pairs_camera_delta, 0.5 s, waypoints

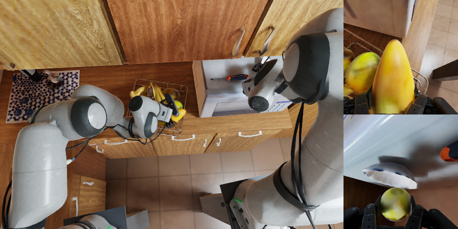R 453 -216 1044, 44 -51 74, -86 -48 17, 52. L 1 16 1242, 43 17 89, 37 86 -35, 66. Camera 1306, 0 -34 -94

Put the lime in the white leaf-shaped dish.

R: position x=+7 y=-12 z=+6 rotation rx=+2.2 ry=-1.4 rz=-0.4 grip=-40 | L: position x=+1 y=+1 z=+3 rotation rx=-0.1 ry=+0.0 rz=-0.4 grip=-1
